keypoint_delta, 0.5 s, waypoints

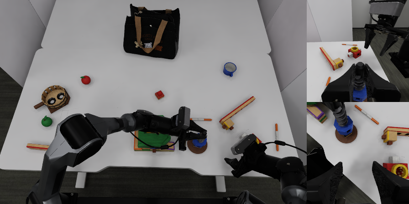R 285 744 163, -31 87 39, 77 -1 63, 59. L 176 721 232, 95 27 -13, -13 -1 -99, 16. Camera 848, 0 90 45, 100 0 0

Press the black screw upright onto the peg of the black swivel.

R500499500503501502496501497 L499509499502504518498504485
